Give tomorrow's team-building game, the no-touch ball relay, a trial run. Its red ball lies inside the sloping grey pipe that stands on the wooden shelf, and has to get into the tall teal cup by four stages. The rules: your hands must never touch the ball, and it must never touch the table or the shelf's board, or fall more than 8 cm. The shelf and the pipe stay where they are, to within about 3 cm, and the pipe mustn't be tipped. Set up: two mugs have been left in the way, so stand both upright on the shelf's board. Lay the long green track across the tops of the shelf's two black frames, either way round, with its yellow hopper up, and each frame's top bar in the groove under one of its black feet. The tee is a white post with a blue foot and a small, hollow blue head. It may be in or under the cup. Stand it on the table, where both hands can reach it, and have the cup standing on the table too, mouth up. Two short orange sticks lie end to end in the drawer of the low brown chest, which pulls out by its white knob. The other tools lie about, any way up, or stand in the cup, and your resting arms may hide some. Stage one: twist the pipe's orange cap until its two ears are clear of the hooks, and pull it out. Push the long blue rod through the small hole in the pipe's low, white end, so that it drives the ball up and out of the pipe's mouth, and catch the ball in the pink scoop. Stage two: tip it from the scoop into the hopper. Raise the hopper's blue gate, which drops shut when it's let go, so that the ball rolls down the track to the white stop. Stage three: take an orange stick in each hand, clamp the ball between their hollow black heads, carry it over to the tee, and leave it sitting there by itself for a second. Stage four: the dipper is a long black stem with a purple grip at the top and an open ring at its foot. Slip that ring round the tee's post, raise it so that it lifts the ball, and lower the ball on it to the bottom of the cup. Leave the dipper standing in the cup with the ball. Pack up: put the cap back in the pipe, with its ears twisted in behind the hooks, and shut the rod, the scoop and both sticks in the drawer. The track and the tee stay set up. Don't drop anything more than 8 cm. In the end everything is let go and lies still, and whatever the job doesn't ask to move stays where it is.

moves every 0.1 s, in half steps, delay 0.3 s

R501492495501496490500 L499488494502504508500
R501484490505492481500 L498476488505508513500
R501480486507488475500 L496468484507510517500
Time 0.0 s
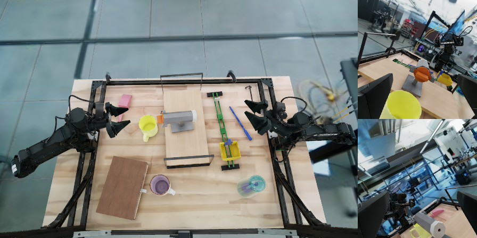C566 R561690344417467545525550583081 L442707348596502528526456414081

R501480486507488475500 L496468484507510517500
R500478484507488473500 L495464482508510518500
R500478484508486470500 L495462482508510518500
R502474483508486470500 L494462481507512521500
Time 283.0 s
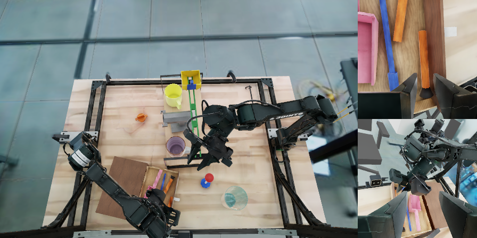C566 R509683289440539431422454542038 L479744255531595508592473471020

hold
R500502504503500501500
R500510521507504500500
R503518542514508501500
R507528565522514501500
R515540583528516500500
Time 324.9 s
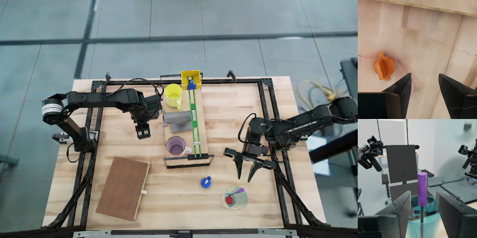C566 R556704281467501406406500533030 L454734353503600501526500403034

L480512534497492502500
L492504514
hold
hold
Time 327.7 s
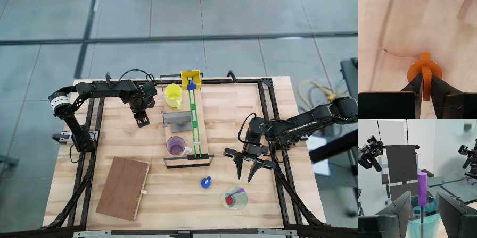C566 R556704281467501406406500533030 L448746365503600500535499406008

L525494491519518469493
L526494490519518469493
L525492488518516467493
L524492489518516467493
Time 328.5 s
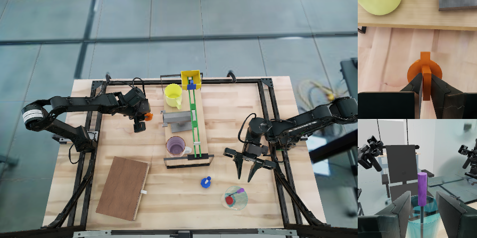C566 R556704281467501406406500533030 L456740361546587518516512402008

L515486482519518469493
L514484480519518469493
L511480480521516468493
L510478478521516468493
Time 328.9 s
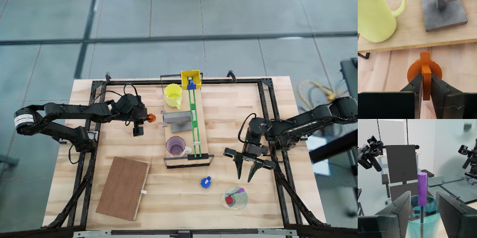C566 R556704281467501406406500533030 L460738357566572522508523403008

L508474477519516469493
L507470475520516470493
L508464477522516469493
L508460477522516469493
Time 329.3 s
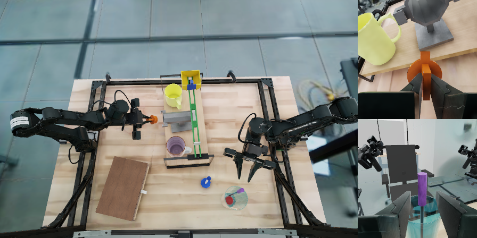C566 R556704281467501406406500533030 L462735353583552522503535406008

L512458481520514470493
L515458487517512474493
L518462495516510479493
L519470496512508484493
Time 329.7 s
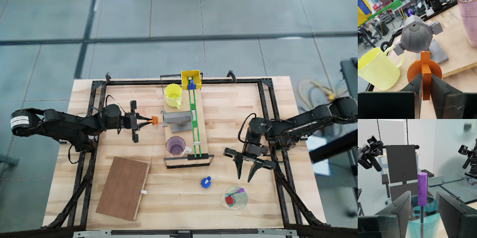C566 R556704281467501406406500533030 L463728349594530518502547412008

L511484499507504492493
L504492500
hold
hold
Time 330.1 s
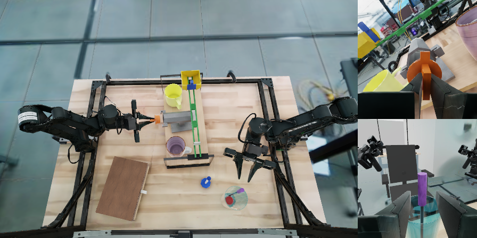C566 R556704281467501406406500533030 L467722348598516514503555417008

hold
hold
hold
hold
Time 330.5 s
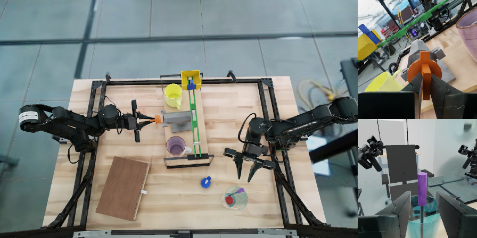C566 R556704281467501406406500533030 L467721348598515514503556417008

L507500500
L513502502
L514500501
L512502500
L511502503499500498493
L511502503
L510500501
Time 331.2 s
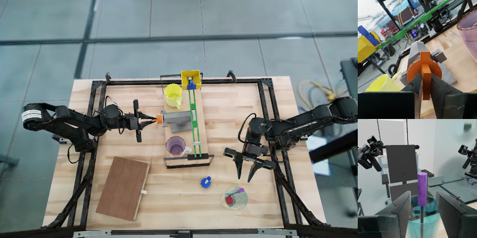C566 R556704281467501406406500533030 L469722347598515513502556417008

L507502500
L507502500
L508502502
L510502501
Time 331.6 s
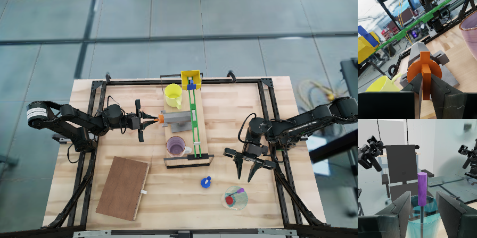C566 R556704281467501406406500533030 L471722348598514513503556417008

L510502501
L508502502
L508502502
L508502502
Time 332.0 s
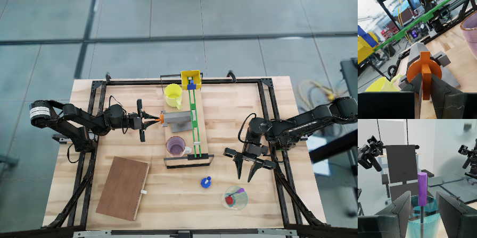C566 R556704281467501406406500533030 L473722348598514513503556417008

L510502501
L508500502
L505502501
L503500501
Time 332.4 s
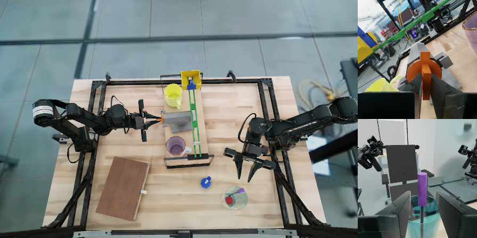C566 R556704281467501406406500533030 L474722348598514513503556417008

hold
hold
hold
L498500501535502505493
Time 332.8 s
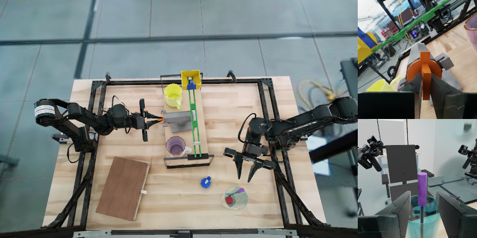C566 R556704281467501406406500533030 L475722349598514513503556417008

L500500500571506512493
L500502500591510515493
L500502500590510513493
L498502501589510514493
L498502501590510516493
L500502500553506509518
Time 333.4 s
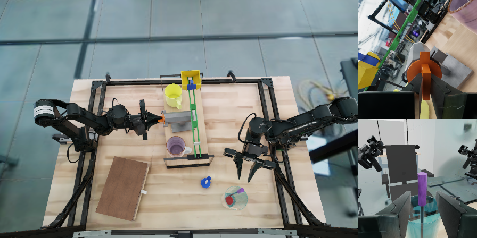C566 R556704281467501406406500533030 L475723348598515514494587451008

L500500500517502502518
L482488497500500500514
L465478495
L459474493
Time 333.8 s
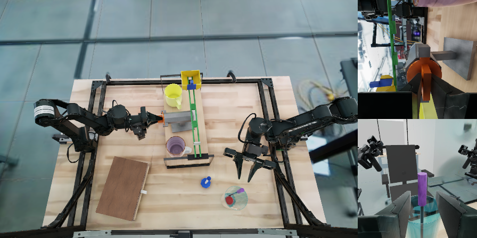C566 R556704281467501406406500533030 L475723349598515514486599496023

L462474494
L477484497
L492498498
hold
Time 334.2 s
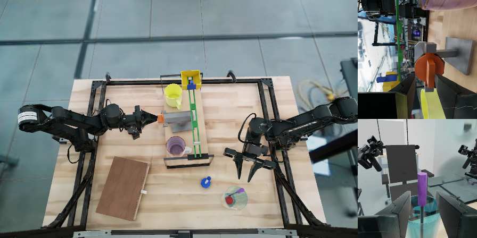C566 R556704281467501406406500533030 L469718348598515514485599497025

hold
hold
hold
hold
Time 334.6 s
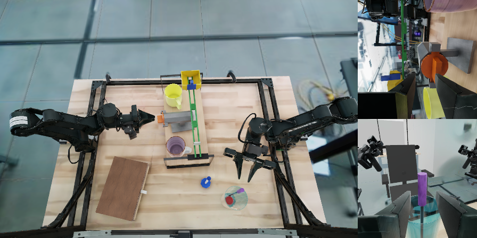C566 R556704281467501406406500533030 L467717347598515514485599497025

hold
hold
hold
hold
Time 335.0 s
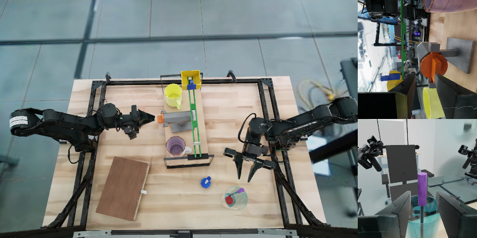C566 R556704281467501406406500533030 L467717347598515514485599497025

hold
hold
hold
hold
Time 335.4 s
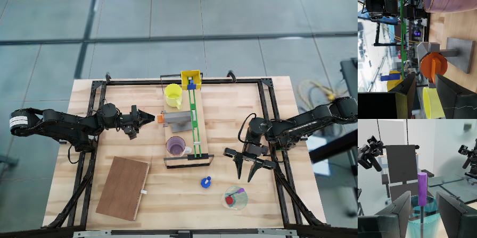C566 R556704281467501406406500533030 L467717347598515514485599497025

hold
hold
hold
hold
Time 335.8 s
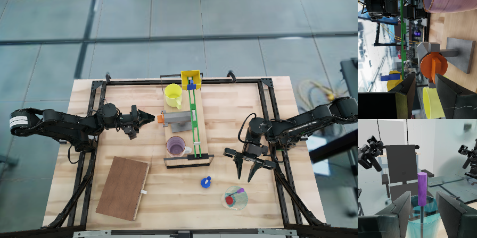C566 R556704281467501406406500533030 L467717347598515514485599497025

done
